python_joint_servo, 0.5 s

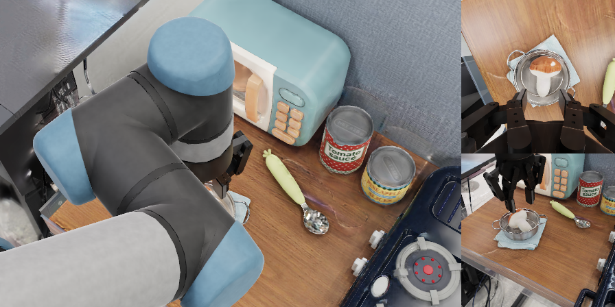R joints -194 -111 145 -124 -90 -86, 299 63 102, 0 0 -100, 95 -32 0, 42. Camera 19 -185 847, 41 30 -86, 59 -81 0
arm.servo_j([-3.394, -1.935, 2.529, -2.167, -1.564, -1.494])
arm.gripper.move(0.042)

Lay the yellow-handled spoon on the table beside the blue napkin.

arm.servo_j([-3.442, -1.717, 2.503, -2.549, -1.587, -1.485])
